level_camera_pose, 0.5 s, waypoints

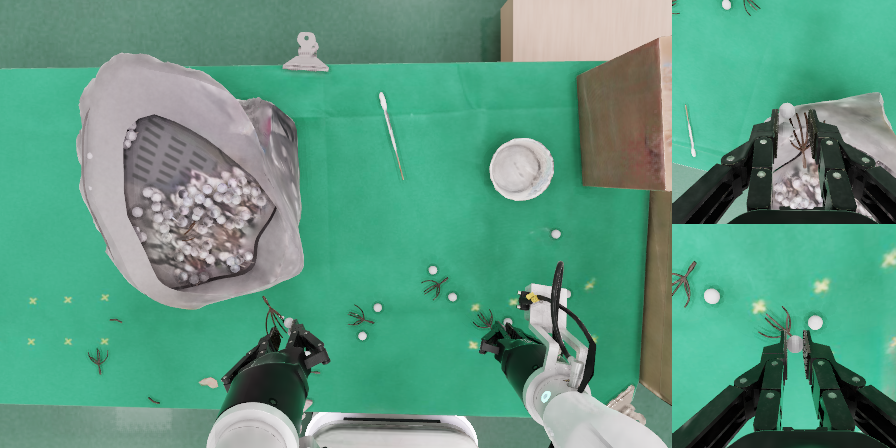R 217 833 -248, 0 100 3, 99 1 -15, 13. L -100 638 -200, -4 100 9, -94 -1 -35, 24. Camera 889, -6 99 -10, 100 6 0
R554708188500600503599501485013 L475659200496600509406499465024

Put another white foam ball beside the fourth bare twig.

R548718180500600500597500477000 L475659200496600509406499465002
